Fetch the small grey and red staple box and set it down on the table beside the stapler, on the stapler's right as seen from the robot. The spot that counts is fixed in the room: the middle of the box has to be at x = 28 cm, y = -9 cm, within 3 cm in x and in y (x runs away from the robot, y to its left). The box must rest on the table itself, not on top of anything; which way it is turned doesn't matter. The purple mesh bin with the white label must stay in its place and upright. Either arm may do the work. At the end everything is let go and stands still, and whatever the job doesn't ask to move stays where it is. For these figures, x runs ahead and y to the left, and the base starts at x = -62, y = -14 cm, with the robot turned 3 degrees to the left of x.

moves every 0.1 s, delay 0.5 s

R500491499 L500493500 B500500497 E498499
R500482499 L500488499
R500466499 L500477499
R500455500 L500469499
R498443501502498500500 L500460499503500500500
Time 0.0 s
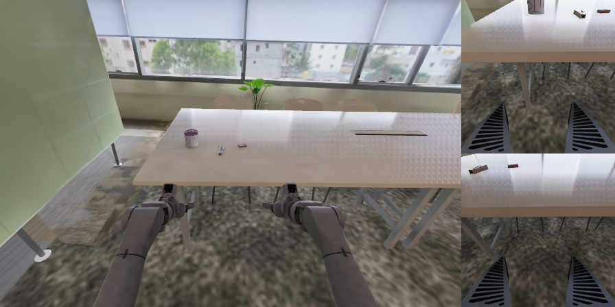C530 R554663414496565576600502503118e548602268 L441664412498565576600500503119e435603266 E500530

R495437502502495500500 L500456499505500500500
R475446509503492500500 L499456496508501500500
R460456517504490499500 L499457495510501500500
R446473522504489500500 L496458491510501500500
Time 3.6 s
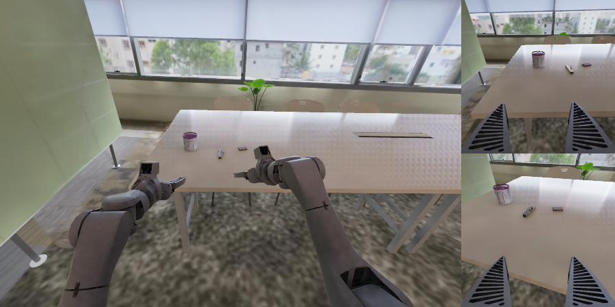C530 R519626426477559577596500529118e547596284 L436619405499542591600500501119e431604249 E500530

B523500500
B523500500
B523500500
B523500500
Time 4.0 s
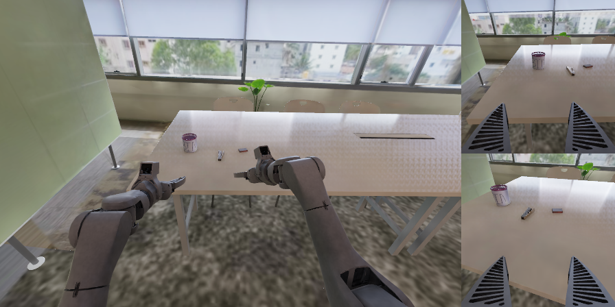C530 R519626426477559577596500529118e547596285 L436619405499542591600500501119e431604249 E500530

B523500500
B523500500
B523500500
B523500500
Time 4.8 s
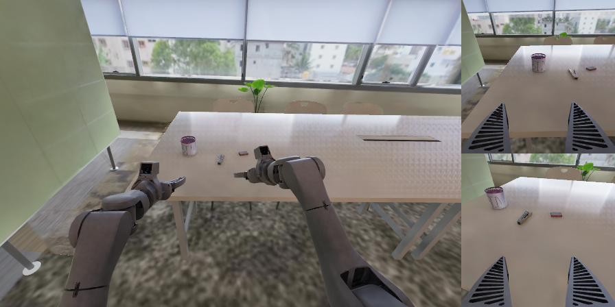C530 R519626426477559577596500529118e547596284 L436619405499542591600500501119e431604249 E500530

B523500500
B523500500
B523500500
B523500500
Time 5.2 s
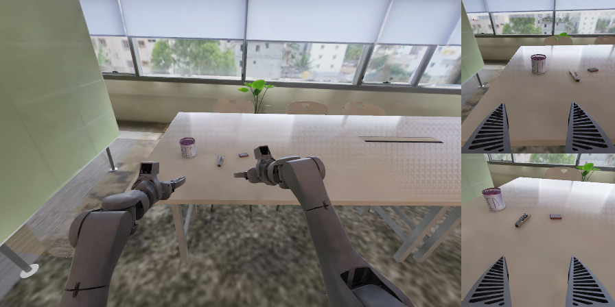C530 R519626426477559577596500529118e547596285 L436619405499542591600500501119e431604249 E500530

B523500500
B523500500
B523500500
B523500500
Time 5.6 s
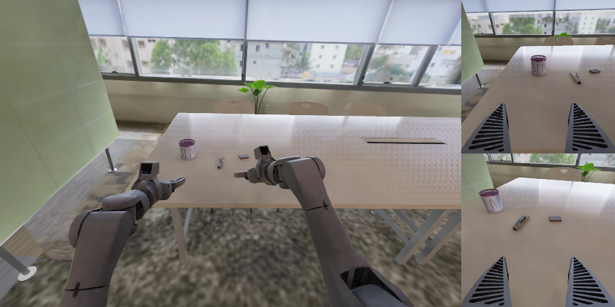C530 R519626426477559577596500529118e547596284 L436619405499542591600500501119e431604249 E500530

B522500500
B522500500
B522500500
B522500500
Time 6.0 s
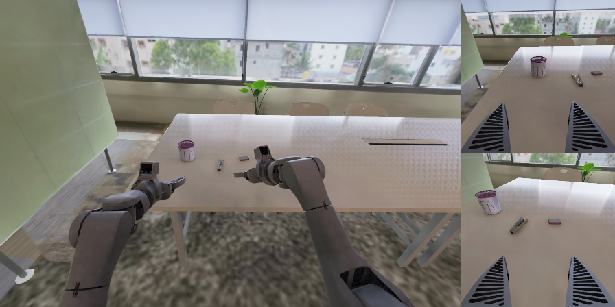C530 R519626426477559577596500529118e547596284 L436619405499542591600500501119e431604249 E500530

B523500500
B523500500
B523500500
B523500500
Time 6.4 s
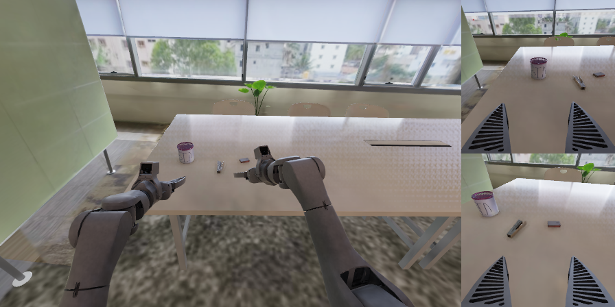C530 R519626426477559577596500529118e547596285 L436619405499542591600500501119e431604249 E500530

B523500500
B523500500
B523500500
B523500500
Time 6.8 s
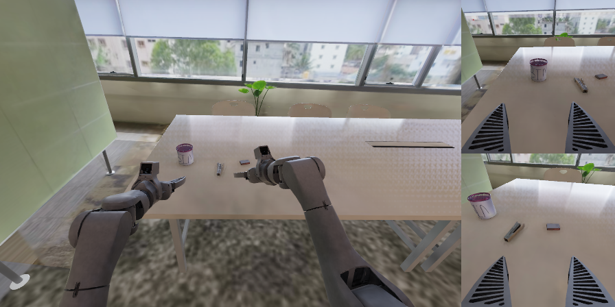C530 R519626426477559577596500529118e547596284 L436619405499542591600500501119e431604249 E500530

B522500500
B522500500
B522500500
B522500500
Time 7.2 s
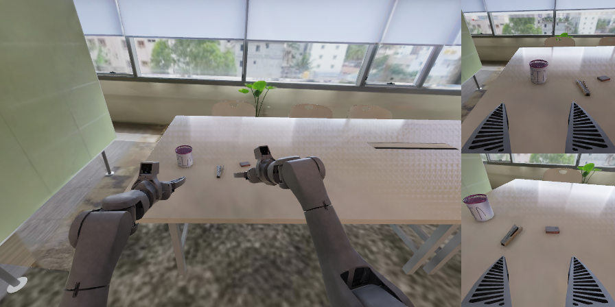C530 R519626426477559577596500529118e547596284 L436619405499542591600500501119e431604249 E500530

B523500500
B523500500
B523500500
B523500500
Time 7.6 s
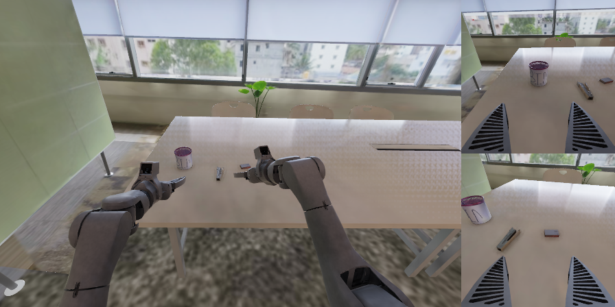C530 R519626426477559577596500529118e547596285 L436619405499542591600500501119e431604249 E500530

B523500500
B523500500
B523500500
B523500500
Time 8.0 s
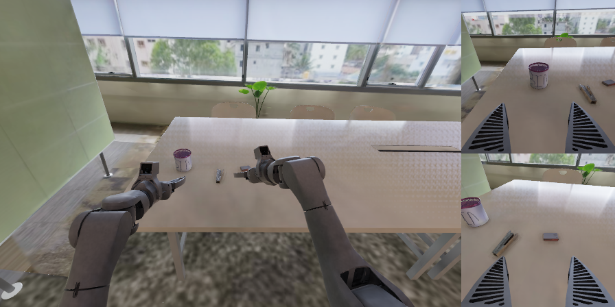C530 R519626426477559577596500529118e547596284 L436619405499542591600500501119e431604249 E500530

B523500500
B522500500
B522500500
B522500500
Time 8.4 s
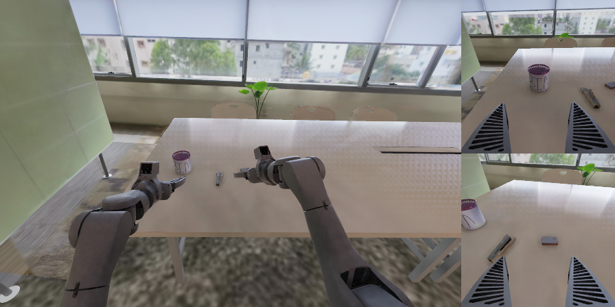C530 R519626426477559577596500529118e547596285 L436619405499542591600500501119e431604249 E500530

B522500500
B523500500
B523500500
B518500500
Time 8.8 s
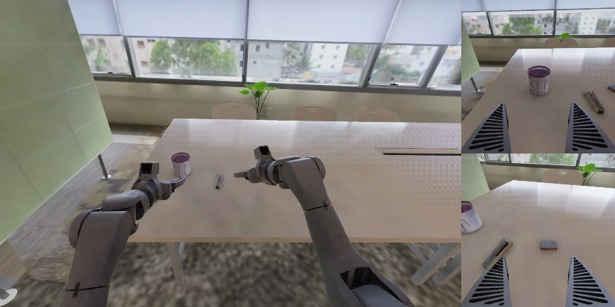C530 R519626426477559577596500529118e547596285 L436619405499542591600500501119e431604249 E500530

B513500500
B508500500
hold
hold
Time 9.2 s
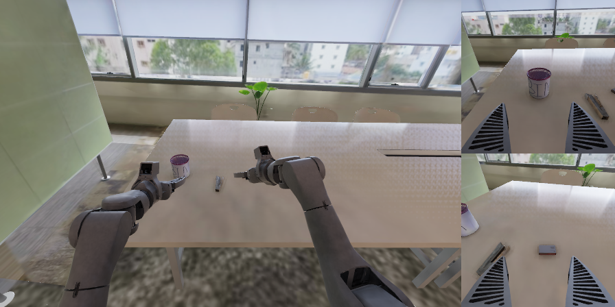C530 R519626426476559577596500529118e547596284 L436619405499542591600500501119e431604249 E500530

hold
hold
R501503507499500500464
R501506513497500499464
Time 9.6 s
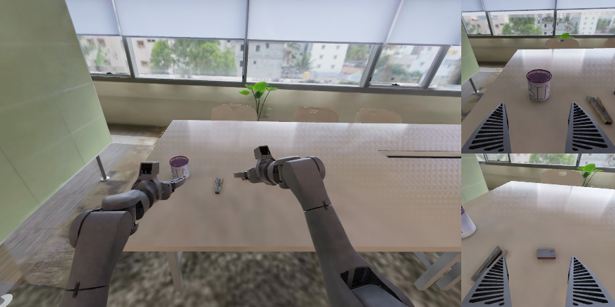C530 R519626426476559577596500529118e547596285 L436619405499542591600500501119e431604249 E500530

R501511523494500499482
R502515531492500498500
R503516531493500498500
R502513529494500498500
R501512521496500499500
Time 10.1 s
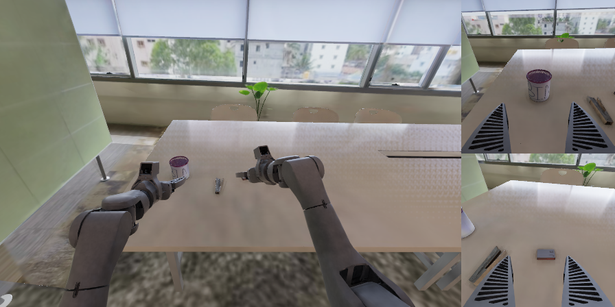C530 R519627428477560577596500529090e546595287 L436619405499542591600500501119e431604249 E500530

R500509515498499500500
R499507508
R501504504
R500502502
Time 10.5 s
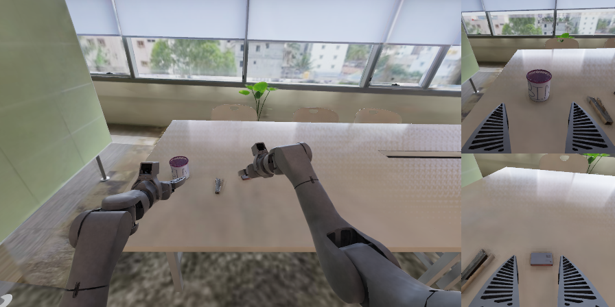C530 R520635438479568570596500529081e545586299 L436619405499542591600500501119e431604249 E500530

hold
hold
hold
hold
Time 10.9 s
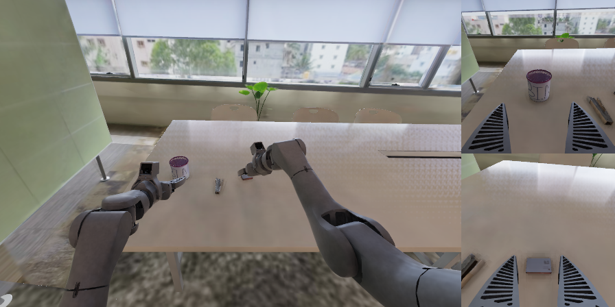C530 R520638443478570568595500530081e545581305 L436619405499542591600500501119e431604249 E500530

R500504499499501499495
R500508499499502499495
R501509499499502499492
R503509500500501500492
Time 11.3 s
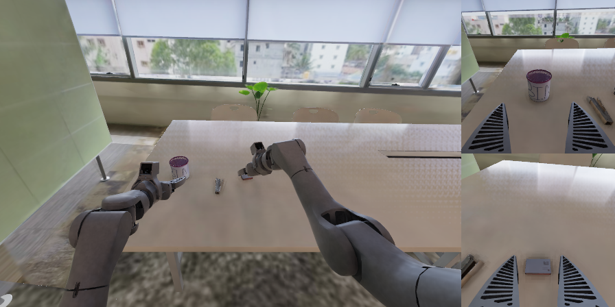C530 R520639444478570568595500530081e544581306 L436619405499542591600500501119e431604249 E500530

R505508500500501500492
R505507500500501499492
R504504500500501499492
R504503500500501499492
R504503500500501499492
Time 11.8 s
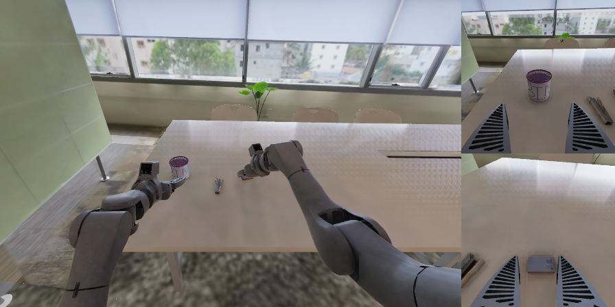C530 R518641444479571568596500529072e543580306 L436619405499542591600500501119e431604249 E500530

R504503500500501499492
R504502500500500499492
R505502500500500499492
R504502499499501500495
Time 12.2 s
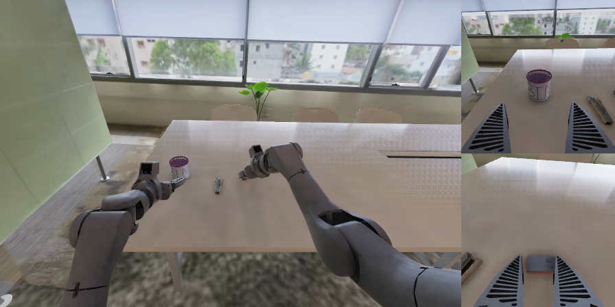C530 R519642444479571568596500529059e543580305 L436619405499542591600500501119e431604249 E500530

R502501499499500500495
R501501499500500500506
R501501499
hold
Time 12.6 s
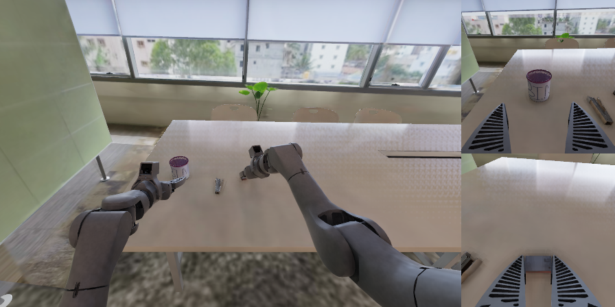C530 R519643444480570568596500529051e543580305 L436619405499542591600500501119e431604249 E500530

hold
hold
R500495499
R500488499
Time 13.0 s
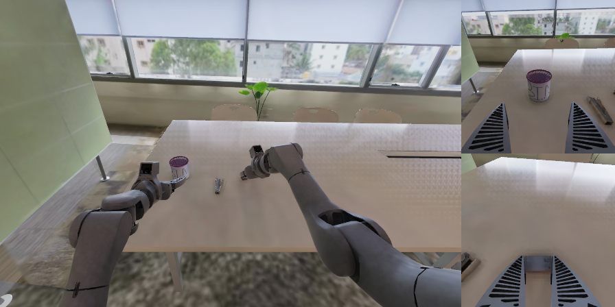C530 R519643444480570568596500528051e543580305 L436619405499542591600500501119e431604249 E500530

R497481497500495500500
R495476496500489500500
R489476489501481500500
R483478483501476501500
R483487479501475501500
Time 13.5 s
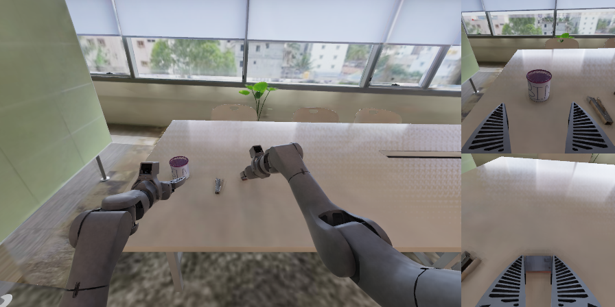C530 R519642443480571568596500528051e544581305 L436619405499542591600500501119e431604249 E500530

R483490480501476500500
R481494478501475500500
R480496478501475501500
R485502483501478501500
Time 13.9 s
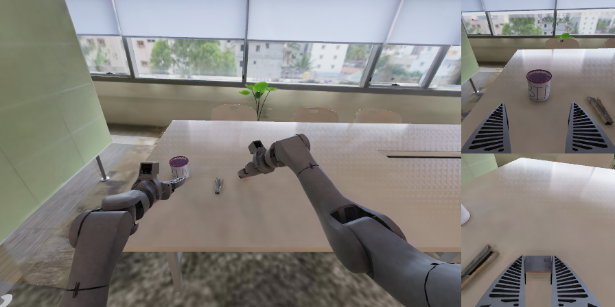C530 R514636438467572561588500547051e552581307 L436619405499542591600500501119e431604249 E500530

R488505488501482501500
R492508494501489501500
R494511497501495501500
R495511498
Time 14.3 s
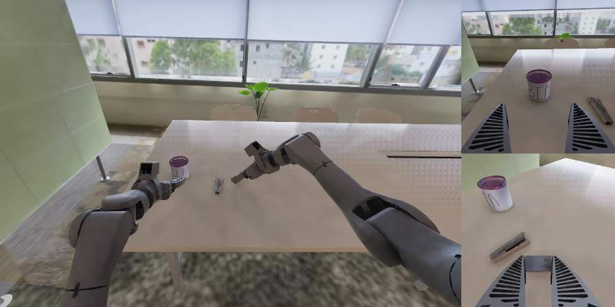C530 R505635428447572546566500575051e565580309 L436619405499542591600500501119e431604249 E500530

R496509498
R497506499
R498503500
R498500500
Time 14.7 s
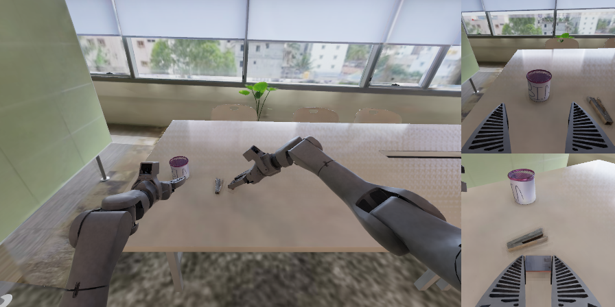C530 R502639423438571534549500587051e568577311 L436619405499542591600500501119e431604249 E500530

hold
hold
hold
hold
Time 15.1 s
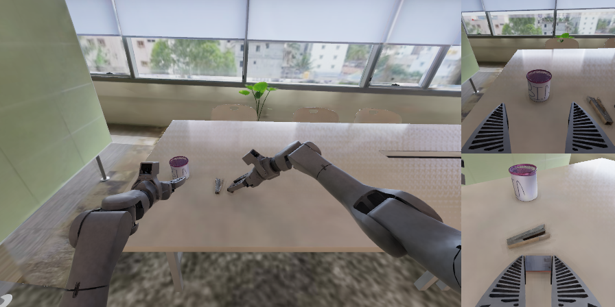C530 R501642422438571533548501588051e567578311 L436619405499542591600500501119e431604249 E500530

hold
hold
hold
R498500500500500500518
R499500500500500500518
R499499500500500500513
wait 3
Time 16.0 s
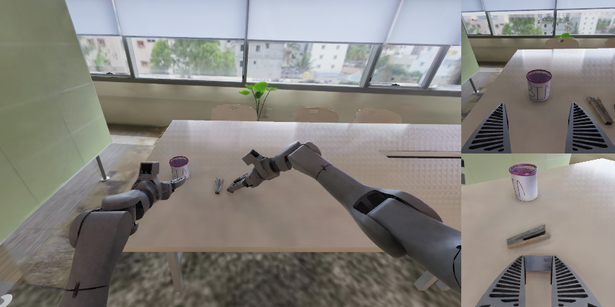C530 R501643422438571533548500588053e567578311 L436619405499542591600500501119e431604249 E500530

hold
R500493500
R501486500
R505473498501500501500
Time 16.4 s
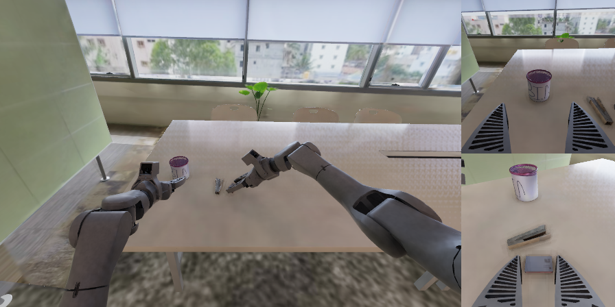C530 R500643422438571533548500588067e567578311 L436619405499542591600500501119e431604249 E500530

R509463496502500503500
R515464490502500504500
R520469486501500504500
R518479487
R514486490501500502500
R506493494
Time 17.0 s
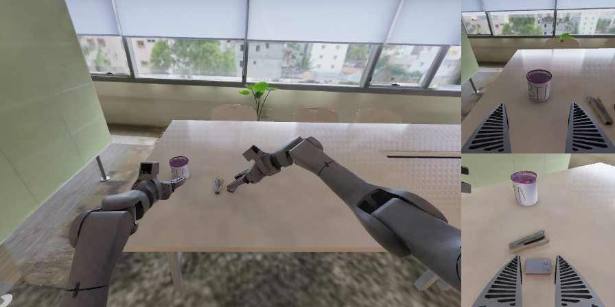C530 R501635422437570535548499588067e570577310 L436619405499542591600500501119e431604249 E500530

R502499496
R499500498
R499499498
R499499498
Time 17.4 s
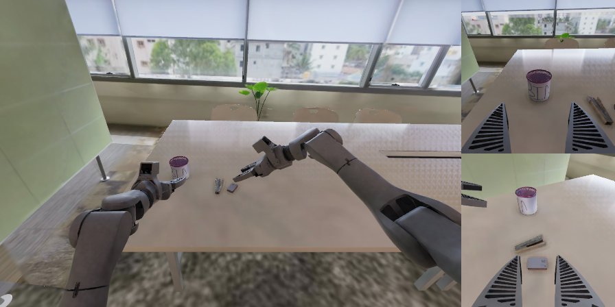C530 R508623419435566537548499588067e578579307 L436619405499542591600500501119e431604249 E500530

hold
hold
hold
hold
hold
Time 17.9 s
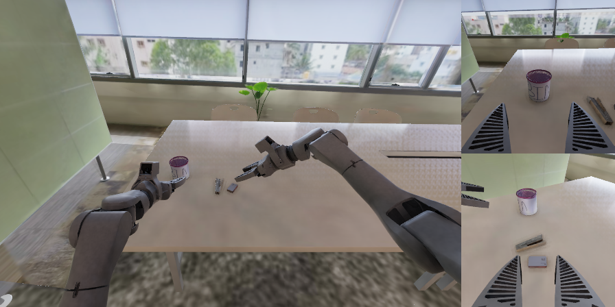C530 R509623418434566537548499588067e580579306 L436619405499542591600500501119e431604249 E500530

hold
hold
hold
hold
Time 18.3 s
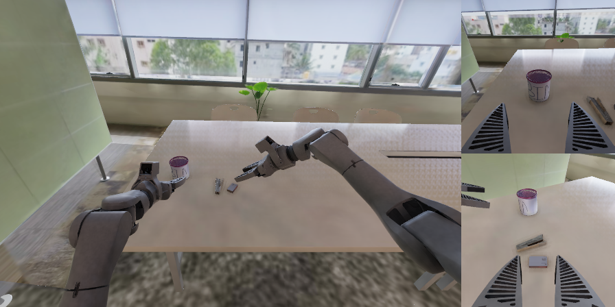C530 R509623417434566537548499588067e580579306 L436619405499542591600500501119e431604249 E500530

hold
hold
hold
hold
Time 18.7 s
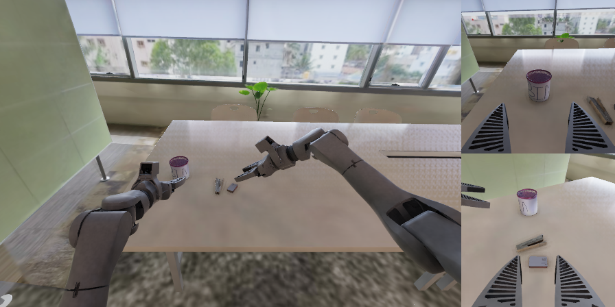C530 R509623417434565537548499588067e580579306 L436619405499542591600500501119e431604249 E500530

done
